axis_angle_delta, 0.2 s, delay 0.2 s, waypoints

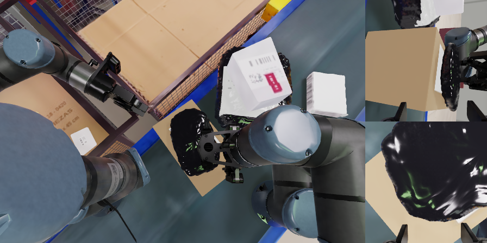R 134 -107 591, 0 7 -100, 100 3 0, 67. L 259 137 599, -38 -86 -34, -14 -31 94, 75. Camera 75 -1 1147, 27 4 -96, 5 -100 -2

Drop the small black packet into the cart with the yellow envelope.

right position: 1.4 2.6 -0.5; rotation: -0.87 -0.06 -0.49 1.1; gripper: 6.6
left position: -0.2 -0.4 -0.2; rotation: 0.40 0.64 -0.66 0.3
